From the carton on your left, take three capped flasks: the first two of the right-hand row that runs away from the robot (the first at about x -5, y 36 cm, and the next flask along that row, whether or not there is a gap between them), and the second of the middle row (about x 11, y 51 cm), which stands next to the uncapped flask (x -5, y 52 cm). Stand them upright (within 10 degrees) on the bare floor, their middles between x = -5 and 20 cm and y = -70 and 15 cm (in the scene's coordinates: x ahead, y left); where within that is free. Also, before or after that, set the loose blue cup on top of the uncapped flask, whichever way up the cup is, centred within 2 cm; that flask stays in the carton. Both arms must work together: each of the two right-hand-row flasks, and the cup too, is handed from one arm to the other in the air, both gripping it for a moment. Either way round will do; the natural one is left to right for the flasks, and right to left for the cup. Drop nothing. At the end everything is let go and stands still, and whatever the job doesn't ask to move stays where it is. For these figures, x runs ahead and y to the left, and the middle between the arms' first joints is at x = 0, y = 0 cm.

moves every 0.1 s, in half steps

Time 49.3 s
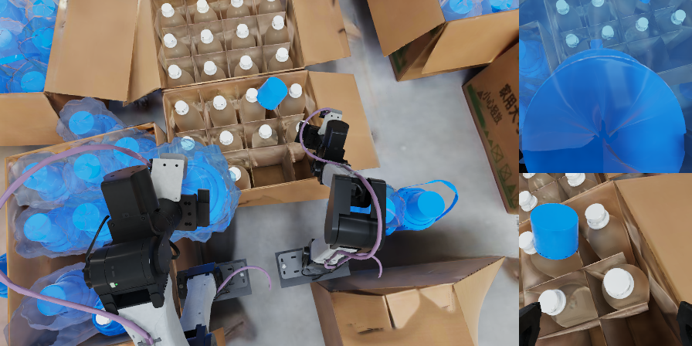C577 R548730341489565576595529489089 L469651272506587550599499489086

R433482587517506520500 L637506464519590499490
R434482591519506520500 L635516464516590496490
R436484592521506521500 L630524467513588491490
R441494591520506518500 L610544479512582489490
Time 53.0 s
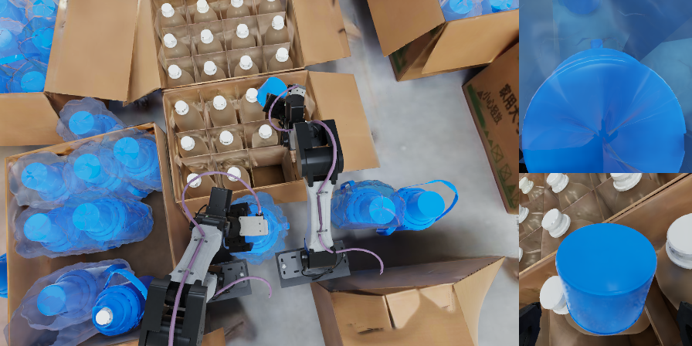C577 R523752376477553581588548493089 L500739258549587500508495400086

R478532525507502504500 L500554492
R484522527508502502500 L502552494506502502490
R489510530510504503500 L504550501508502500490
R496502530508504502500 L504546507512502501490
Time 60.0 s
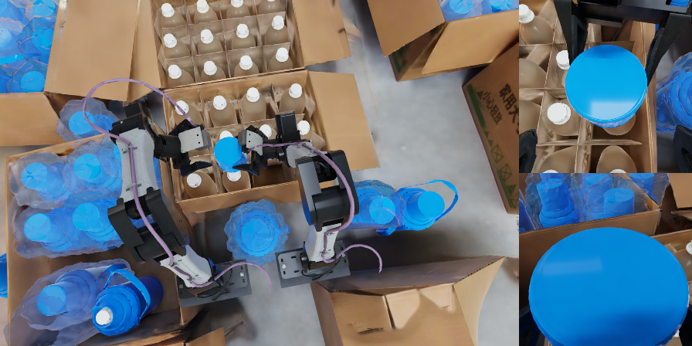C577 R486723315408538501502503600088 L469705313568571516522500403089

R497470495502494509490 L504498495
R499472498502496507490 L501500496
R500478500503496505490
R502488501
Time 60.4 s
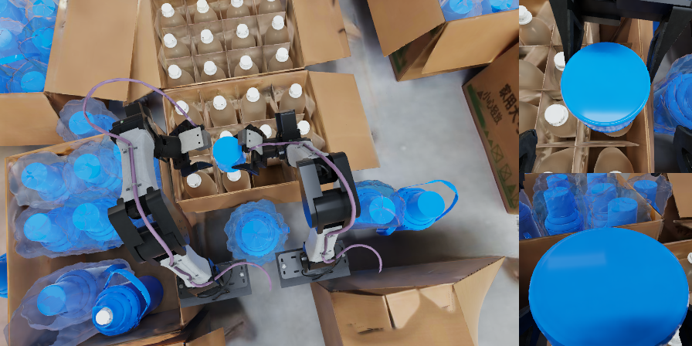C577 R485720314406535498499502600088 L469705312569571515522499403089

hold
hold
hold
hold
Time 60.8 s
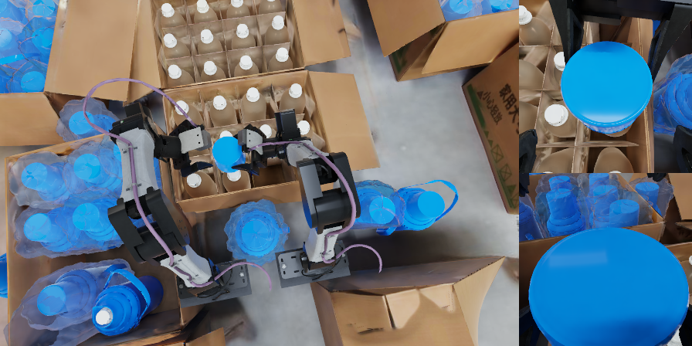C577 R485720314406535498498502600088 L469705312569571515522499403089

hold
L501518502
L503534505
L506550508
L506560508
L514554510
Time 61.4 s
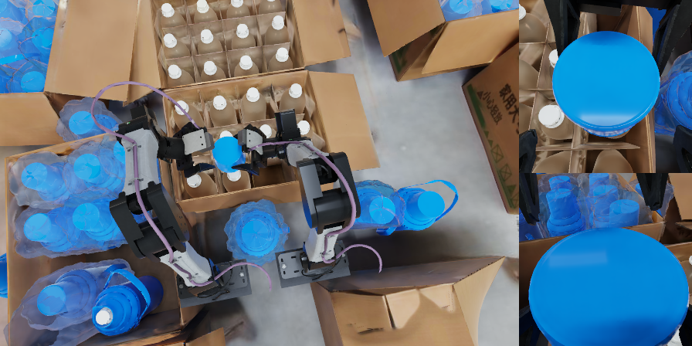C577 R485720314406535498498502600088 L470710313569571514522498402089

L517544513
L525530513
L528522512
L527514508
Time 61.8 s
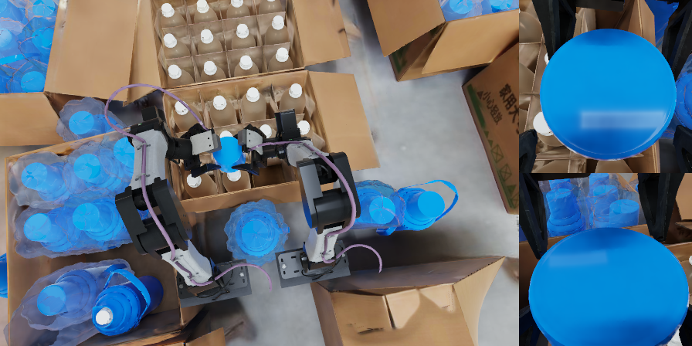C577 R485720314406535498498502600088 L475716314569571513521498402089

L526508505
L522502504
L522496502
L513490504506496502500
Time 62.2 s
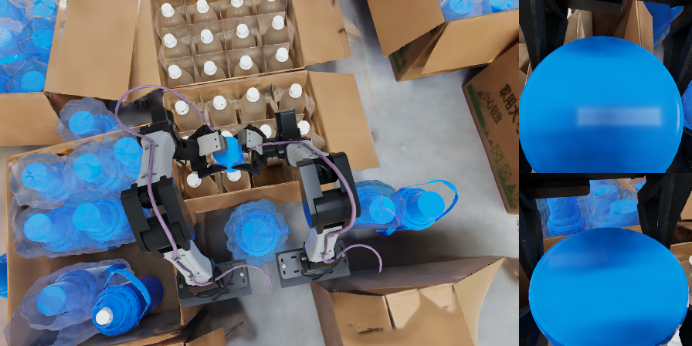C577 R485720314406535498498502600088 L478718313569571512521496402089

L507486504506496502500
L503484503506498502500
L501486502506498502500
L501486502506498502500
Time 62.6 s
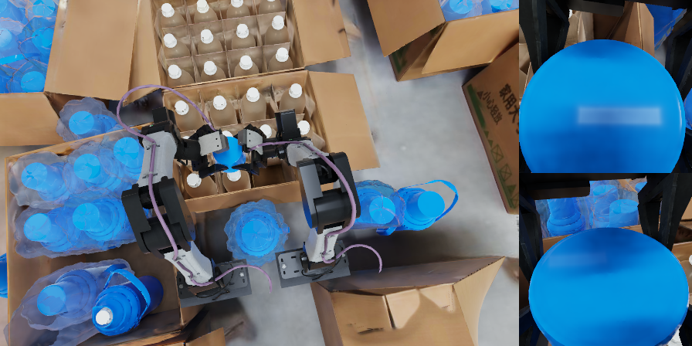C577 R485720314406535498499502600088 L479718314569571512522495402089

L501486502508498502500
L501488502506498502500
L499492502
hold
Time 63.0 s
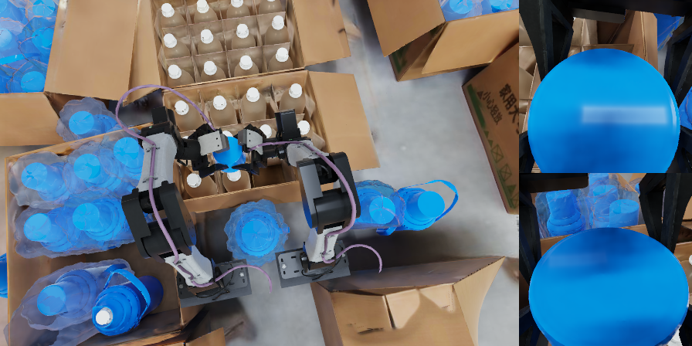C577 R485720314406535498498502600088 L479716314568572515523498403089

hold
hold
L500502500500500500460
L501502498500500500460
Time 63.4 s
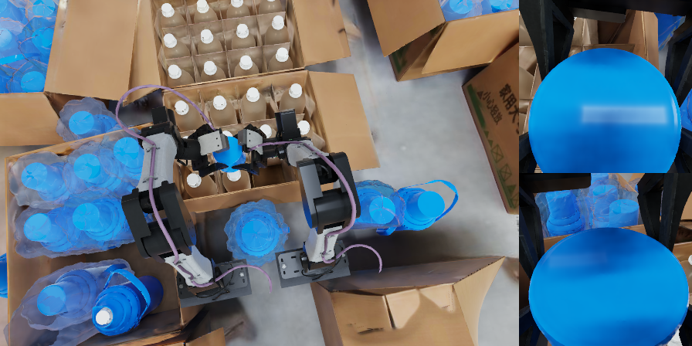C577 R485720314406535498499502600088 L479716314568572515523499403085

L501502498500500500460
L501502498500500500460
L501500498500500500460
hold
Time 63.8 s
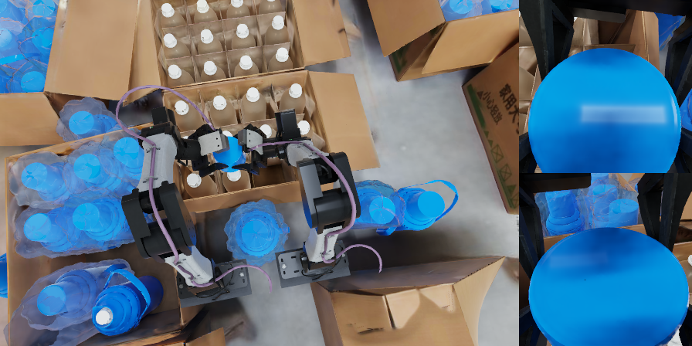C577 R485720314406535498498502600088 L479717314568572515523499403085

hold
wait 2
R500500500499502502514
hold
hold
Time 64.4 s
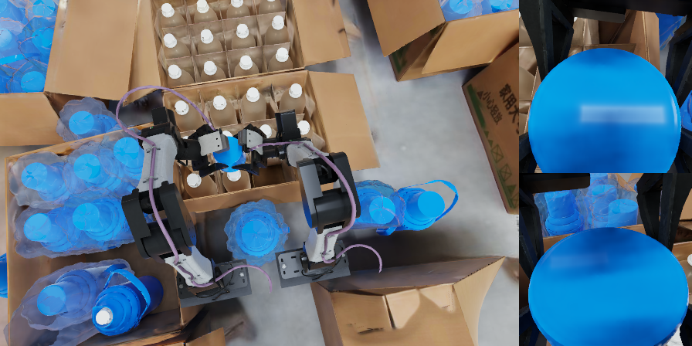C577 R485720314406535498499502600089 L479717314568572515523499403085

hold
hold
hold
R515494498
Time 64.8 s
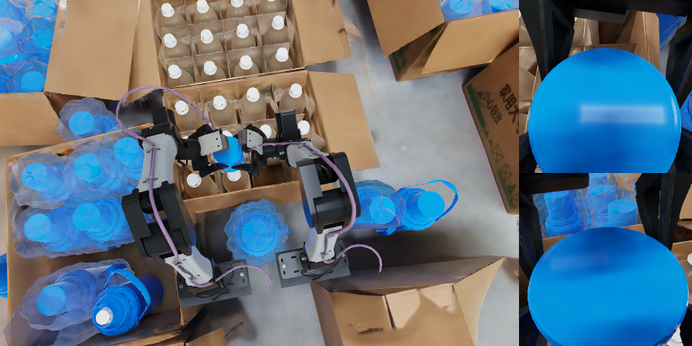C577 R485720314406535499500502600089 L479717314568572515523500403085

R532490499
R549486497 L487494496498496499490
R557480496500500500500 L473488494498492499490
R559468482501506496500 L445478490500482500490
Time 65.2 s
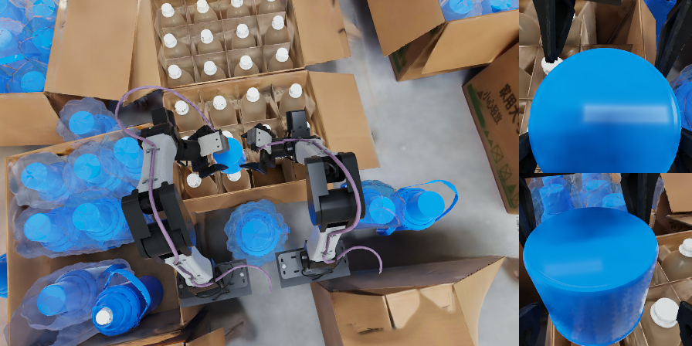C577 R492721316407536502503502600089 L479716313568571514523498403085

R562462466500514494500 L418470487502472501490
R564458452501524490500 L394468478504454501490
R565464448498530485500 L382472468502442501490
R559476454497532482500 L377480463502428501490
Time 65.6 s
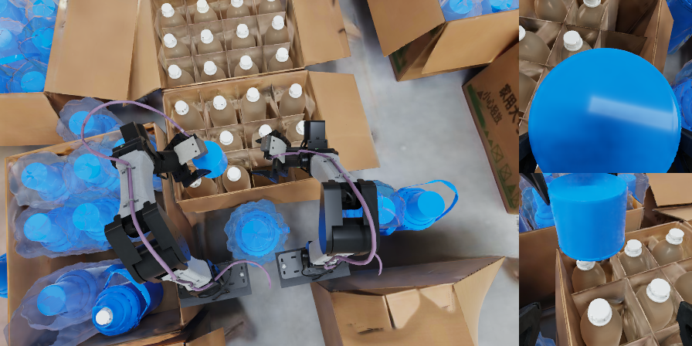C577 R503714309409540514515501599089 L463711307563572531547496412085

R553482467495530482500 L370484469504420501490
R541492474494526486500 L365488472505416504490
R533496480493520488500 L358488474507412504490
R521502483492514491500 L355490469507412506490
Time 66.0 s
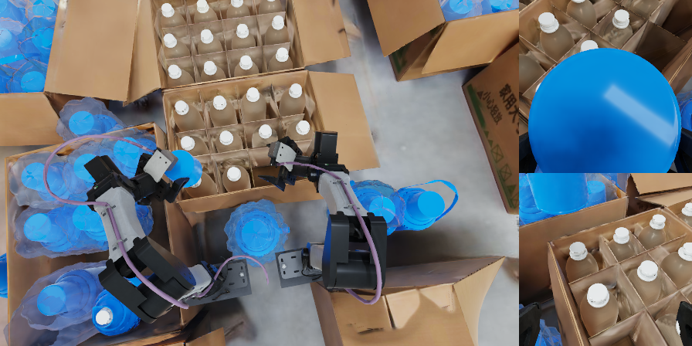C577 R509712306414545525527499596089 L444709298545571554580495440085

R513502489493508494500 L353490462504410507490
R507504491493504496500 L352492451504410509490
R505502491495502496500 L350492443504408509490
R504502493495502496500 L350494428501408511490
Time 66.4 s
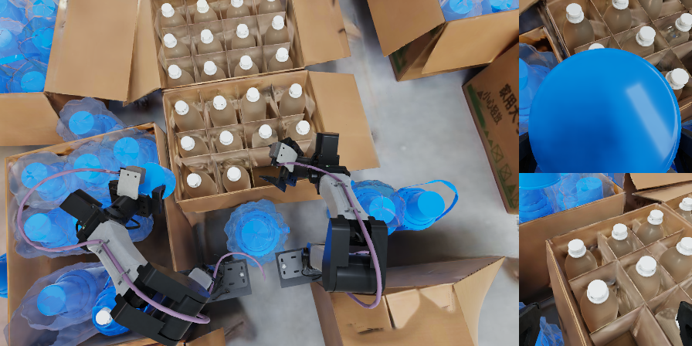C577 R509712305415546526529500596089 L426708287517572568598494483085

R504500493 L351494418501410511490
R504498495 L357494405501412513490
R503498497 L363496396501414513490
L370496388500416515490
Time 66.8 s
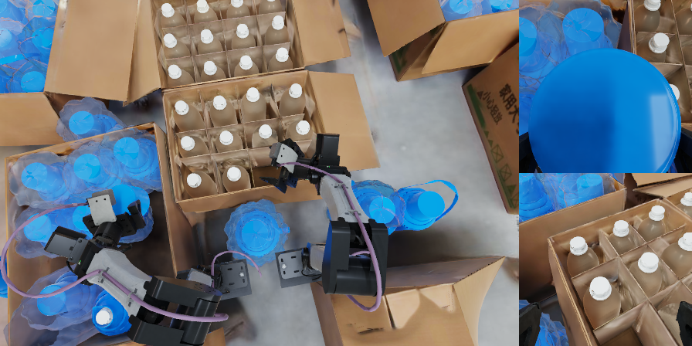C577 R510712304416548525530502595089 L409709271486573567596493527085

L373496385498418514490
L377496377498420514490
L379496370498420516490
L388498362496420515490
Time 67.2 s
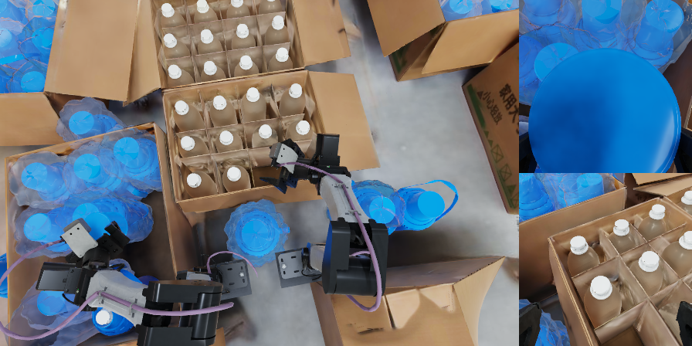C577 R510712304416548525530502595089 L396710252462574556577493563085

L396500356494420515490
L408504349494422515490
L420510342494422515490
L440520337492426514490
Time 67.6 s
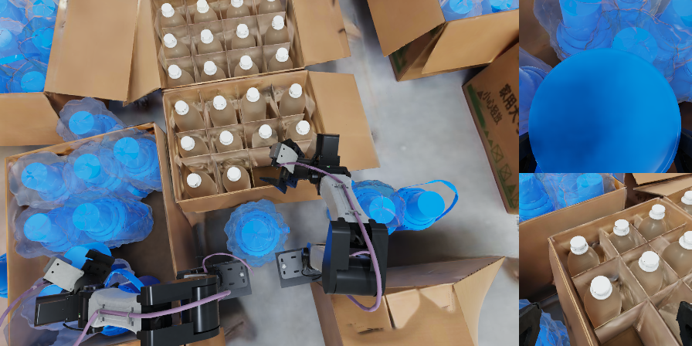C577 R510712304416548525530502595089 L388712234445574539551494586085

L456522335490430514490
L468524335490434514490
L475524333490438514490
L479530346487446515490
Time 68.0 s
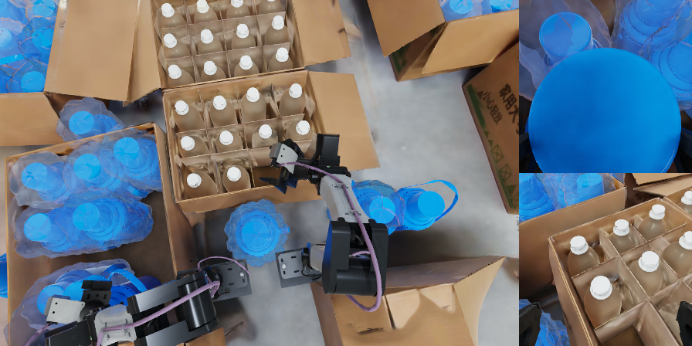C577 R510712304416548525530502595089 L388719208436576515516494598085

L482536360487454515490
L478540396485470515490
L474538422485480515490
L470526444485490516490
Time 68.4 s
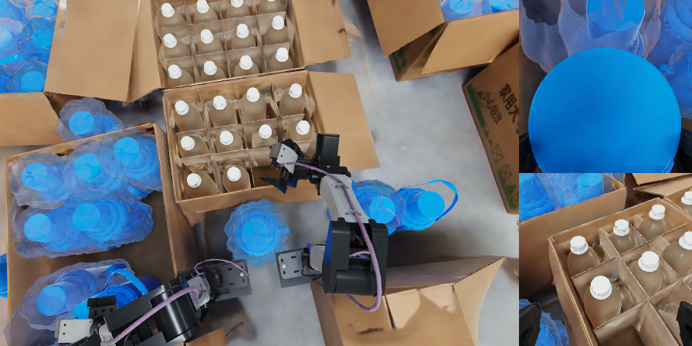C577 R510712304416548525530502595089 L390728197436577506502493600085

L468516451484492518490
L469500456484494518490
L469490462485496516490
L472486467485496515490
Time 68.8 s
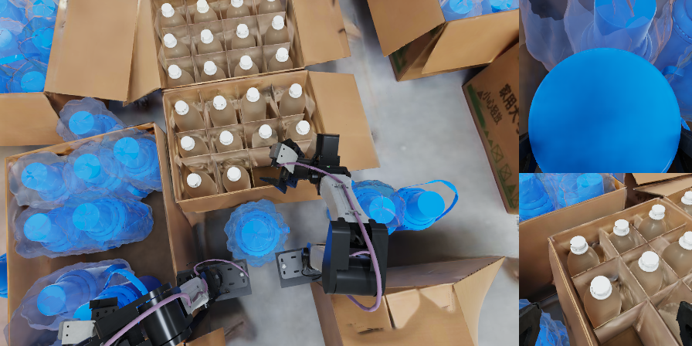C577 R510712304416548525530502595089 L389732195435575504500494600085

L476488468488496513490
L477488471488496511490
L477490471488496511490
L481490474489496509490
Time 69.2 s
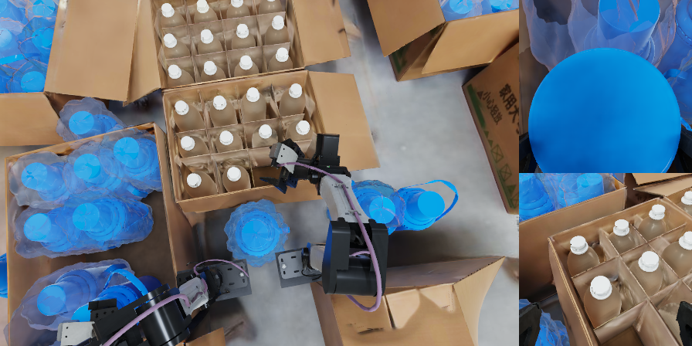C577 R510712304416548525530502595089 L388732194433574503499495600085

L481488478489498509490
L484486483491498508490
L489490488494500507490
L493494494
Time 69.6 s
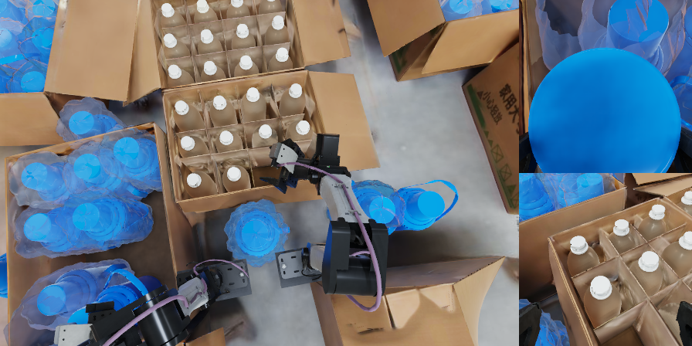C577 R510712304416548525530502595089 L386731192431572500499499600085

L497496497
hold
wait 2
L500512500
L500526500
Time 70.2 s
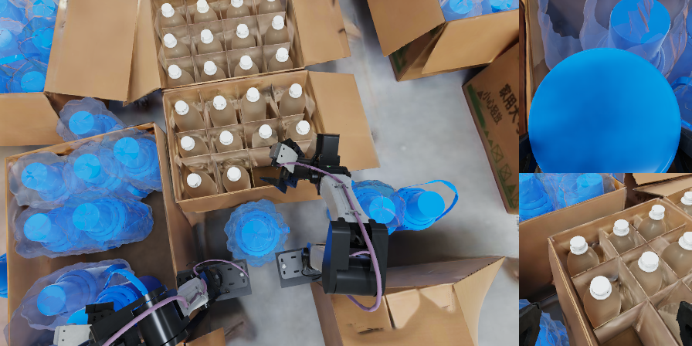C577 R510712304416548525530502595089 L386730191430572499499500600085

L500538500
L501540502
L503540503
L505540505
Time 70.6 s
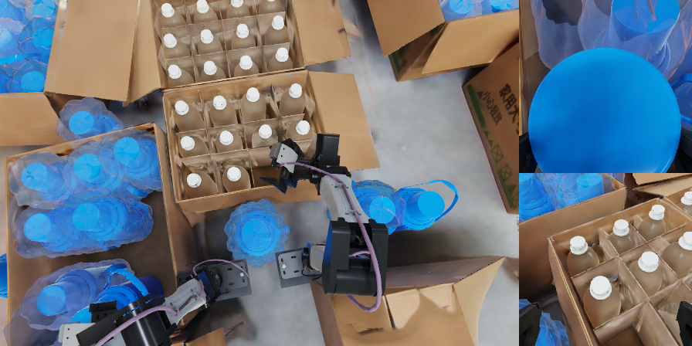C577 R510712304416548525530502595089 L385737191431572500499499600085

L507542506
L509540507
L508536509
L506530508
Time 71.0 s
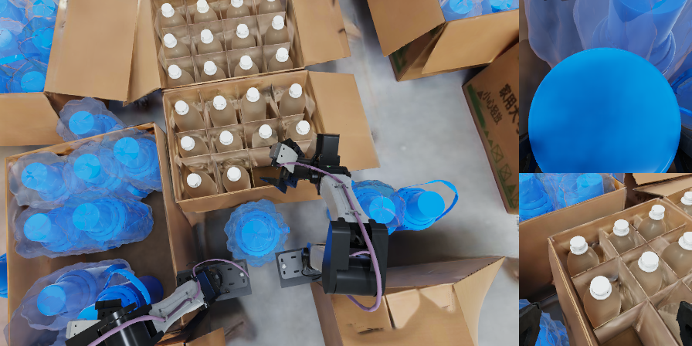C577 R510712304416548525530502595089 L386744191431572500499499600085

L506522508
L506518508
L508512509
L508510509
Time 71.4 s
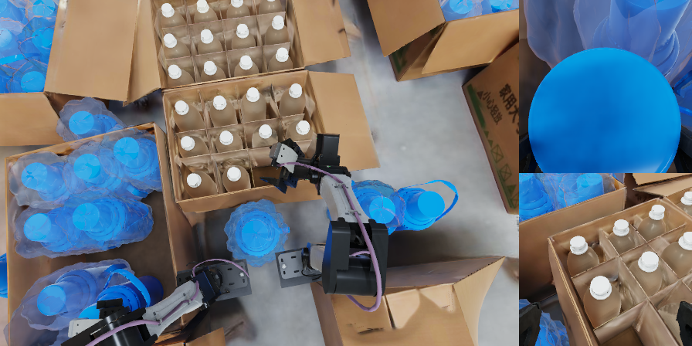C577 R510712304416548525530502595089 L385745191430571499499500600085

L510510509
L511510512
L513512512
L513512512
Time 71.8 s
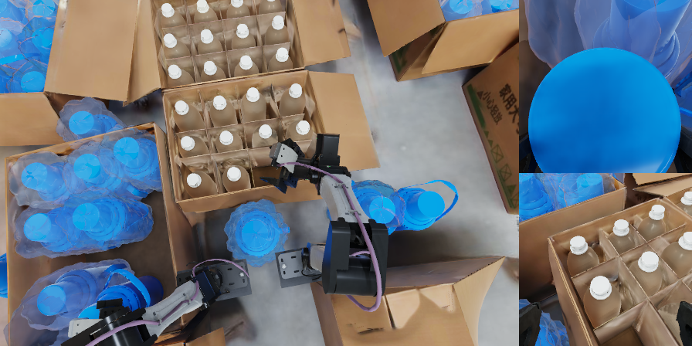C577 R510712304416548525530502595089 L385745191429571499499501600085

L512510510
L507506506
hold
hold
hold
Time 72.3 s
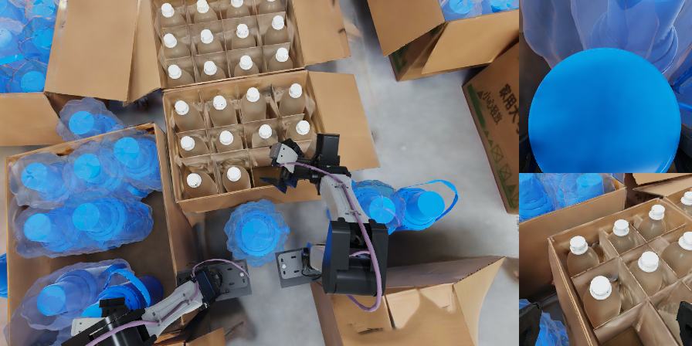C577 R510712304416548525530502595089 L387746192430572499499500600085

L502500501501500498514
L502500501501500498506
L502500501501500498506
hold
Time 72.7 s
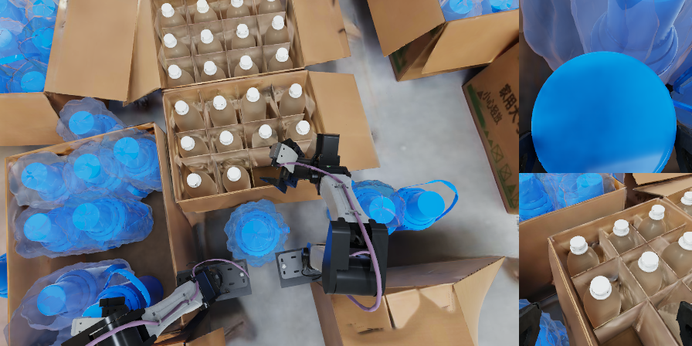C577 R510712304416548525530502595089 L387746192430572499499500600089

hold
hold
L512494501
L523486500
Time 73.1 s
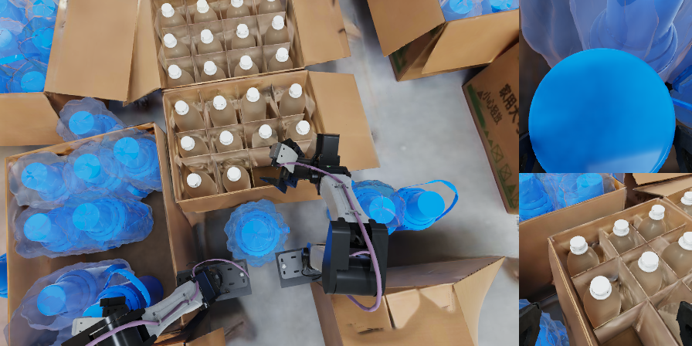C577 R510712304416548525530502595089 L388746192431572500499499600089

L531474501
L535464500
L534444499
L530430504
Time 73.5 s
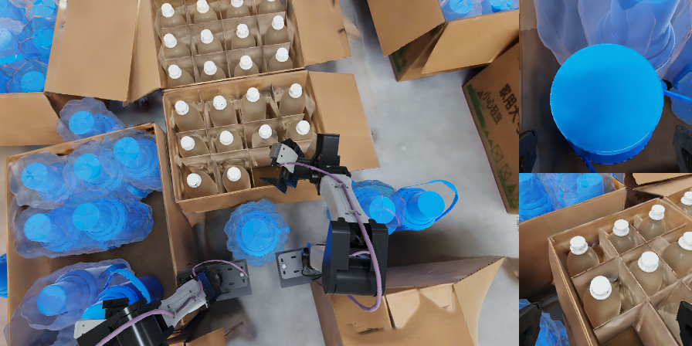C577 R510712304416548525530502595089 L392739191430571497497501600089

L527420508
L530422513505504497500
L528440512506504493500
L522452510506504493500
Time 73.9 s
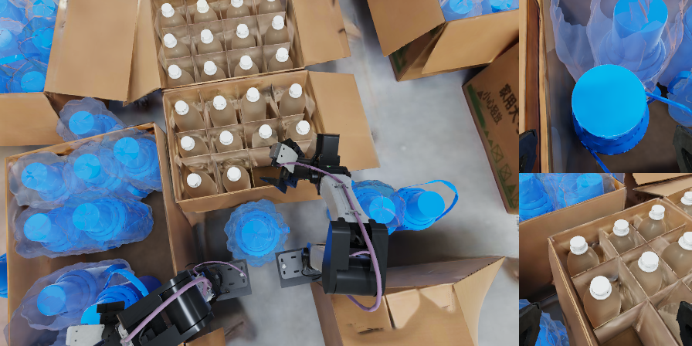C577 R510712304416548525530502595089 L395726191429570496497502600089

L514474508506504493500
L510490507505504495500
L505496505505504497500
L498490501
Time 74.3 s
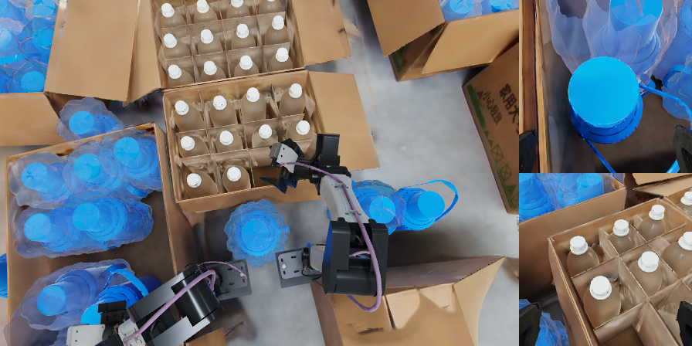C577 R510712304416548525530502595089 L397726193432573498497500600089

L494486498
L492484498501504504500
L490486497498504506500
L494490500
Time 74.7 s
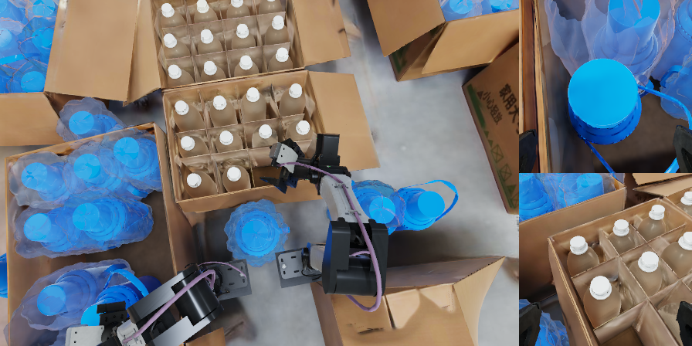C577 R510712304416548525530502595089 L397725192431573499498499600089

L496494501
L496494499
L499496498
L499498498
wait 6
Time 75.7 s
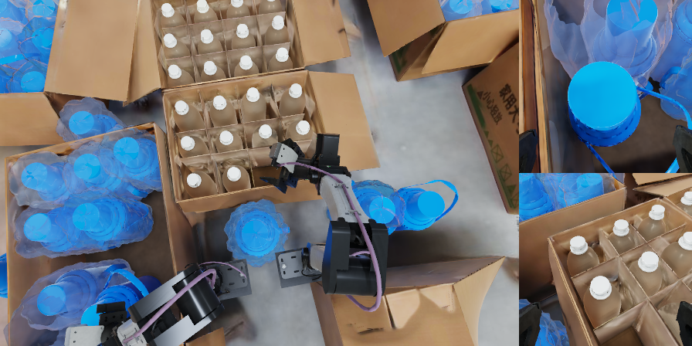C577 R510712304416548525530502595089 L397724192430572499499500600089

hold
hold
hold
hold
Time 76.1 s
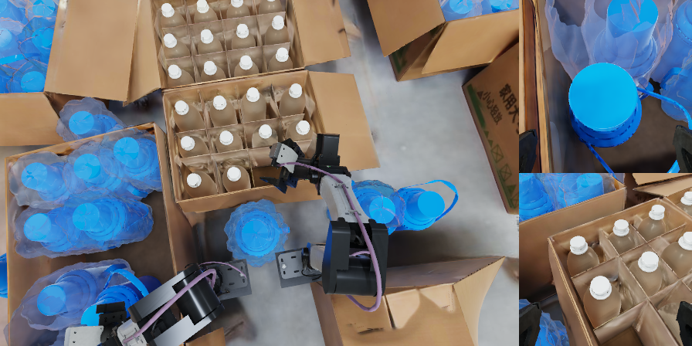C577 R510712304416548525530502595089 L396724192430571499499500600089

hold
hold
hold
hold
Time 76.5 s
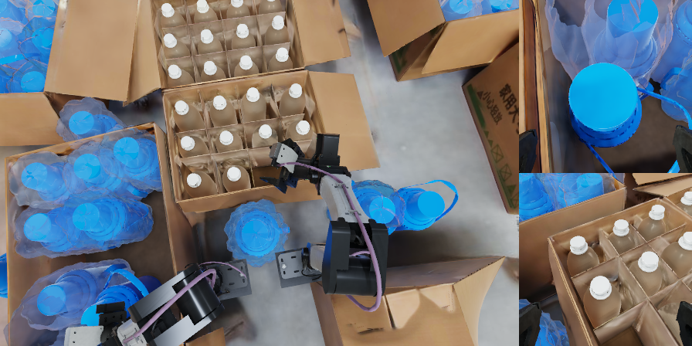C577 R510712304416548525530502595089 L396724192430571499499500600089

done
